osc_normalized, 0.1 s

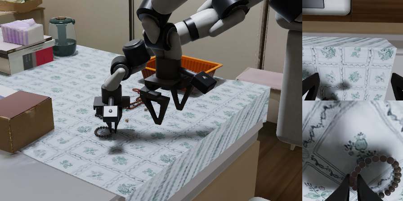R 478 164 12, 0 -1 -100, 78 62 -1, 9. L 213 271 176, -2 -1 -100, -4 100 -1, 89. Camera -327 1080 616, 54 -74 -39, -81 -59 0

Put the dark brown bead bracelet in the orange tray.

[0.002, 0.013, 0.013, 0.006, -0.002, 0.008, 0.96, 0.000, 0.000, 0.000, 0.000, 0.000, 0.000, -0.97]
